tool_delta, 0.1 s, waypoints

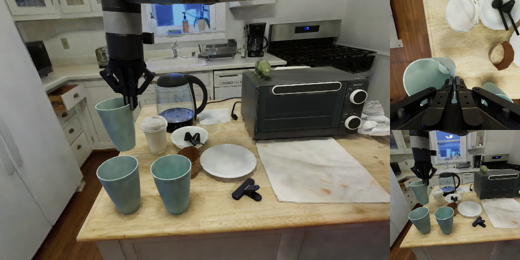R -170 171 478, -12 99 0, 99 12 -6, 3. Camera 409, -3 48 88, 100 6 0

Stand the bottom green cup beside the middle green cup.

R500502519501500500497
